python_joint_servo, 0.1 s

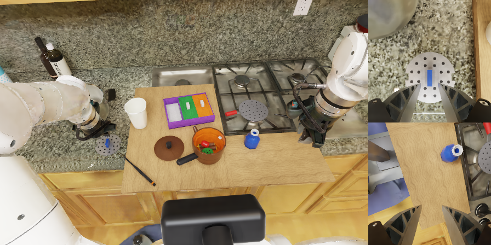R joints 95 -68 -97 -111 73 14 62, 344 -308 211, 17 1 -99, 95 -25 16, 31. L joints -54 -69 94 -92 -156 35 -4, 497 332 52, 27 1 -96, 0 -100 -1, 26. Camera -21 27 722, 65 -1 -76, -4 -100 -3
right.servo_j([1.658, -1.179, -1.694, -1.935, 1.279, 0.239, 1.077])
right.gripper.move(0.031)
left.servo_j([-0.940, -1.211, 1.641, -1.602, -2.716, 0.613, -0.070])
left.gripper.move(0.026)

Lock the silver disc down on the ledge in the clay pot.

left.servo_j([-0.938, -1.210, 1.642, -1.602, -2.715, 0.612, -0.069])
